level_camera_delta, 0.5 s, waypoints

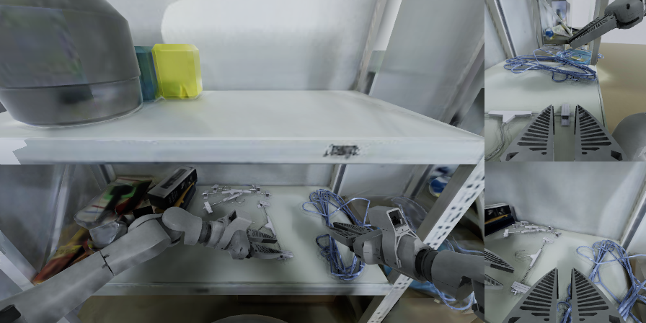R 281 477 421, -29 52 81, 94 0 34, 24. L 107 559 415, 86 48 17, 20 0 -98, 40. Base. Camera 617, 0 50 87, 100 0 0

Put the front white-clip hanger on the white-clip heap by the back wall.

R500500500500500500502 L511534501500500500498 B500500500
